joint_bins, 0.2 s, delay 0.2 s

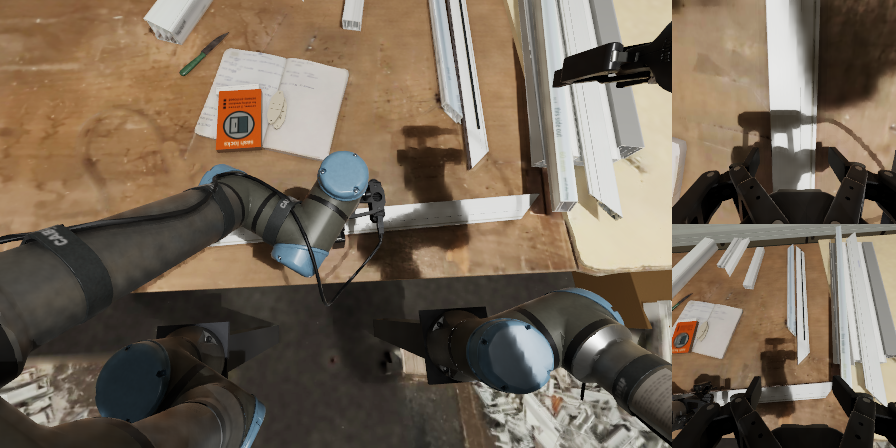R joints -74 -53 -112 -77 83 16, 370 -373 395, 50 0 -87, -3 -100 -1, 87. L joints -123 -98 -130 -39 94 54, 302 -33 11, 7 0 -100, -100 -4 -7, 88. Camera 82 0 728, 28 -5 -96, -6 -100 3

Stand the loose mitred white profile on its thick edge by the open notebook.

128 128 128 128 128 128 253 128 127 128 129 128 128 255
